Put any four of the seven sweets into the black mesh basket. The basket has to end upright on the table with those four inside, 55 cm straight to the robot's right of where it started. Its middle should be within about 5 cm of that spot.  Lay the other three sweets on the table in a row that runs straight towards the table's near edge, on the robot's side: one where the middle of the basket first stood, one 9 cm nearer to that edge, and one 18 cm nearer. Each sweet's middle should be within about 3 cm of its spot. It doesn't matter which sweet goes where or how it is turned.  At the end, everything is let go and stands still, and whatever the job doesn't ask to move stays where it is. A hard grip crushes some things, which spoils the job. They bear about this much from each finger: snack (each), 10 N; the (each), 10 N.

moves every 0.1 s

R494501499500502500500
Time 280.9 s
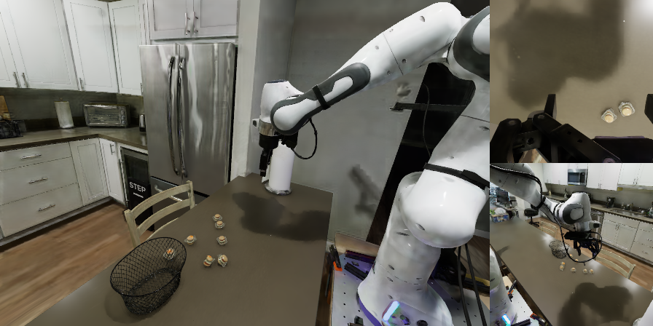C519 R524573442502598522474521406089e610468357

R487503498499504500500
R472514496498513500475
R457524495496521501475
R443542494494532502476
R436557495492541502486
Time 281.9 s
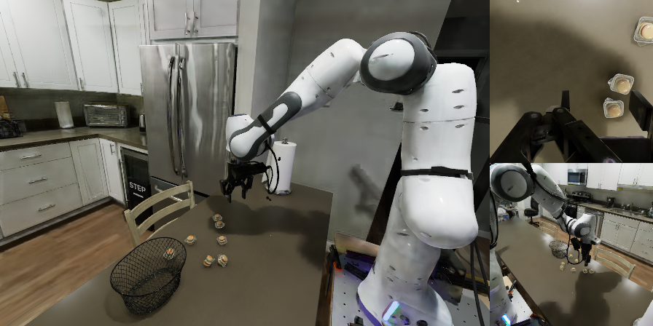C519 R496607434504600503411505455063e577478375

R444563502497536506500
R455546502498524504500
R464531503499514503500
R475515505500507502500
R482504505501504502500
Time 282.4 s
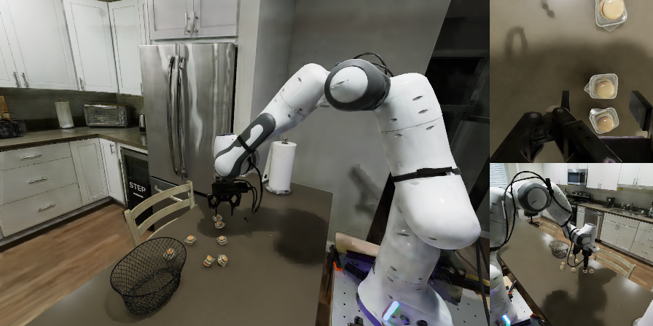C519 R485623433502600499403502476063e564488381

R487498504501503502500
R490497503501503502500
R491497502
R492498502
R493499501
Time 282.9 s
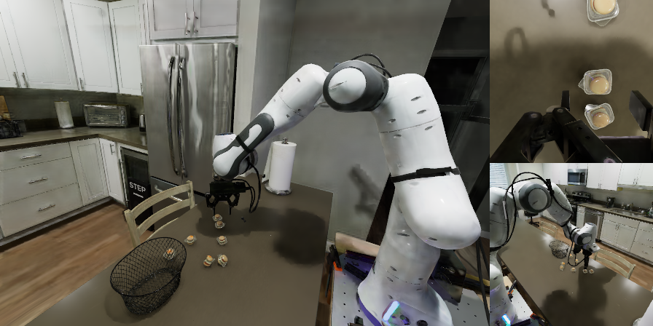C519 R482623434501600500402501479063e563489381

R496500501
R498501501
R499502501
hold
hold
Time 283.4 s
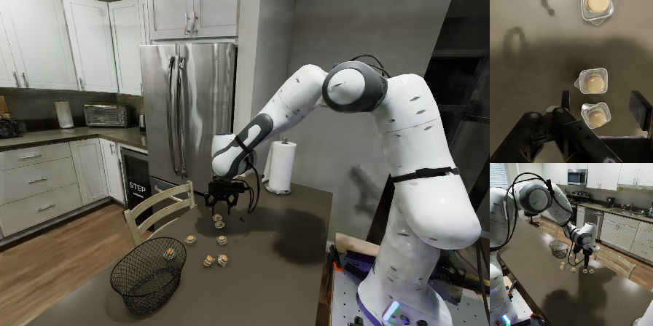C519 R481623434500600500402500479063e562489381

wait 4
R500505500
R500511500
R499525500
R498537500
R498539500
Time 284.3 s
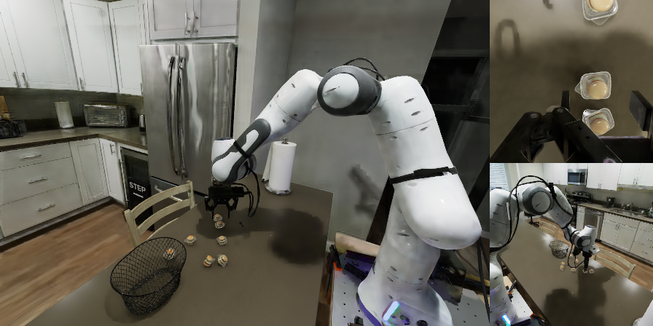C519 R481629434500600500402500480063e560492382

R497536500
R497527500
R496519500
R497510500
R497504500
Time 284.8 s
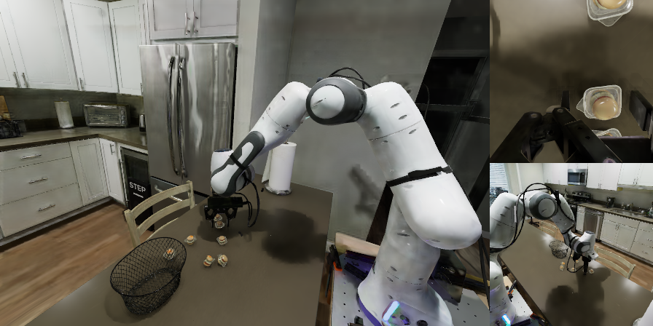C519 R481639435501600501402501480063e556497384

R497500500
R498499499
R499499499
hold
R500500498499499500469
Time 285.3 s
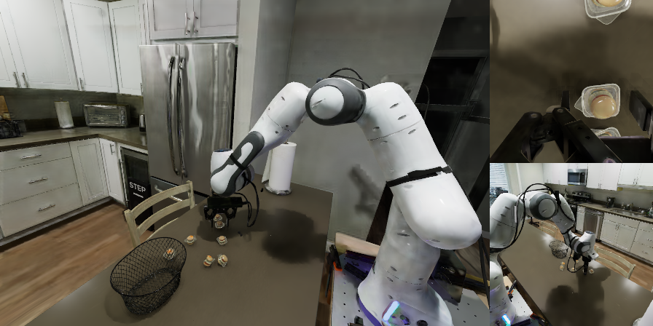C519 R481639435500600501402500480062e555497384

R500500498499499500469
R500500498499499500471
R500500499499499500480
R500500500499499500490
hold
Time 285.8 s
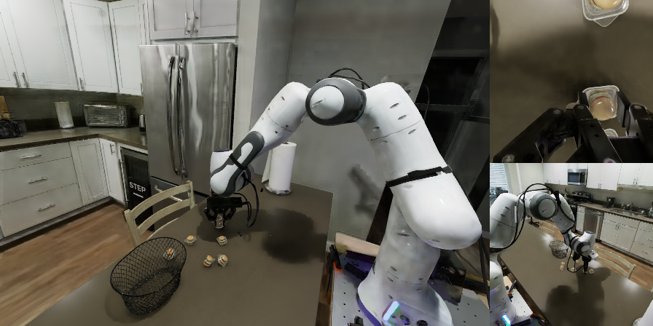C519 R480639434500600501402500480032e556497384

R500492499
R500484497
R493466482
R487449466
R479438444
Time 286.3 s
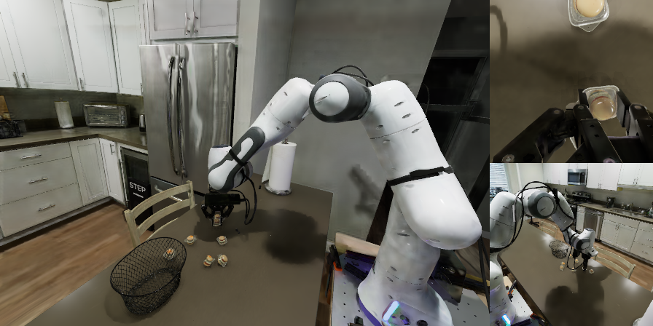C519 R476632430499600500403499478032e557495382

R474434427
R471440415
R473448411501502497500
R475457412502502497500
R475462416503502497500
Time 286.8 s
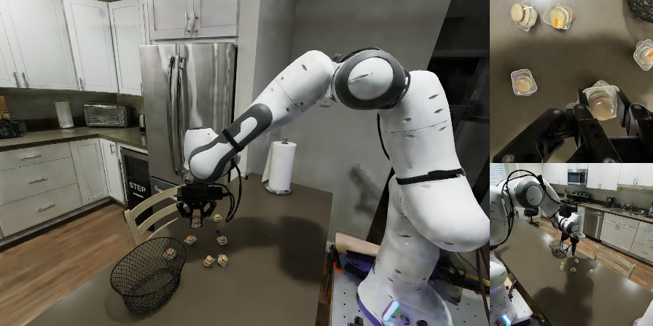C519 R462612398498600497403497476032e561487369

R472467418503503497500
R469470420503503497500
R469475425503503497500
R469480430503503497500
R475489449504503497500
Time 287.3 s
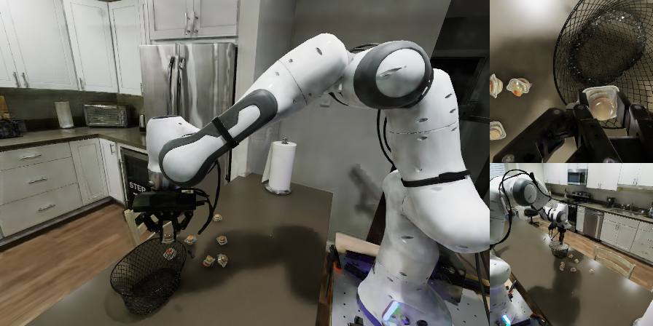C519 R451603368498600497403497476032e560486360

R480496465504503498500
R489501486504503498500
R495503499504503498500
R499502505503503497500
R501500506503503497500
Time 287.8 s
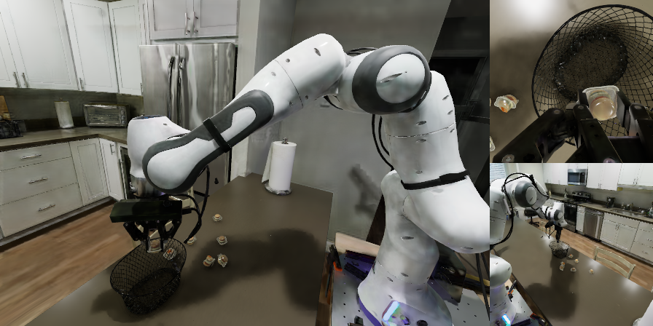C519 R446602358499600497403498476032e557488357

R501499506503503498500
R501499506503503498500
R501499505503502498500
R501500503502501499500
hold
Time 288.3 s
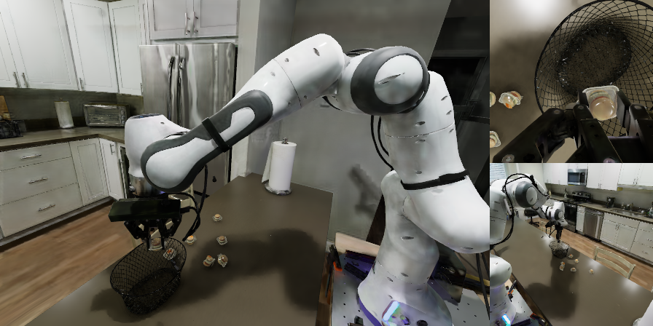C519 R446601359500600499402500479032e557488357

hold
hold
hold
hold
hold
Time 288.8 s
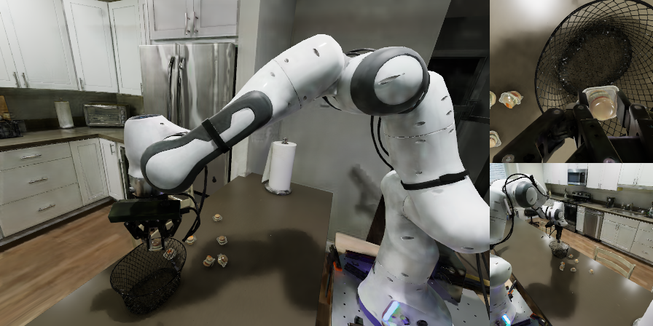C519 R446602359500600500402500479032e556489357

hold
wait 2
R499507501502500500500
R497514502503500501500
R493536505509500502500
R488555507515500503500
